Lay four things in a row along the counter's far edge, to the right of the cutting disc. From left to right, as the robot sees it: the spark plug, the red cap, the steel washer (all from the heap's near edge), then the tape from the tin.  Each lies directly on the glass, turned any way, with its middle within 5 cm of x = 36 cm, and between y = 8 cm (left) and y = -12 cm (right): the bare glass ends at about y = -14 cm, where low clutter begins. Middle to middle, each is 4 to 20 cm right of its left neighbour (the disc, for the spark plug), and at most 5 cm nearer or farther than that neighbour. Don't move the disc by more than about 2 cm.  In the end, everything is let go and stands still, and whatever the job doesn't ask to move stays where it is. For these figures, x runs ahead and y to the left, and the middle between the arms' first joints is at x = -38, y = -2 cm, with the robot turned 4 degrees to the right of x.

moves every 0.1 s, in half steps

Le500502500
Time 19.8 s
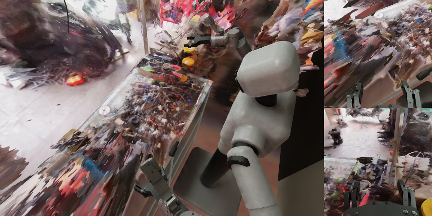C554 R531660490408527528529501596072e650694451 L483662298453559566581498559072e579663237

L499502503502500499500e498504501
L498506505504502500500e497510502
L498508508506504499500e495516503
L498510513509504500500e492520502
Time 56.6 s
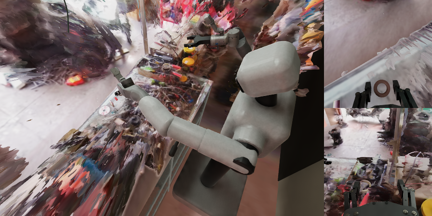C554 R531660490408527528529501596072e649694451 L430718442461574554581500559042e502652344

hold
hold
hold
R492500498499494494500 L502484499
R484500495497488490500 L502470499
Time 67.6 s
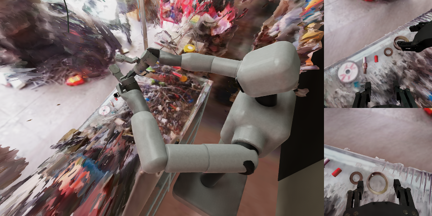C554 R437705453435576509514500599059e560661441 L440689414461574554581500559042e494635304

R556394489
R577424486
R584448482e562530561
R567474488e552514551
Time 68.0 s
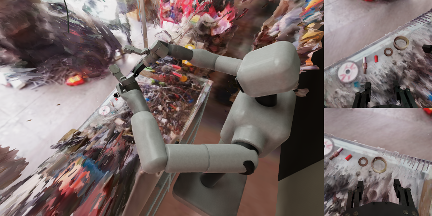C554 R452691450434575508514501599059e570666452 L440689414461574554581500559042e494635304

R548482500
R522494494
R506498499
hold
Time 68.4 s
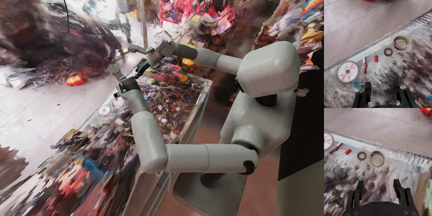C554 R456689449434575509514500599059e574668455 L440689414461574554581500559042e494635304

hold
hold
hold
hold
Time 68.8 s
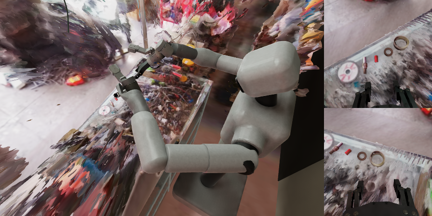C554 R456689449434575509514500599059e574668455 L440689414461574554581500559042e494635304

hold
hold
hold
hold
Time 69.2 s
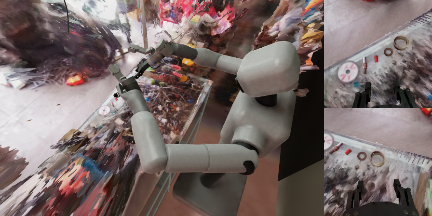C554 R456689449434575509514500599059e574668455 L440689414461574554581500559042e494635304

hold
hold
hold
hold
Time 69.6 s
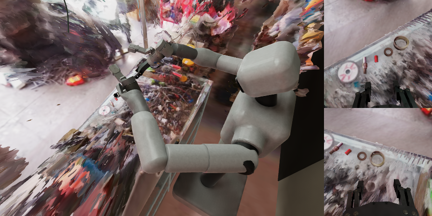C554 R456689449434575509514500599059e574668455 L440689414461574554581500559042e494635304

done
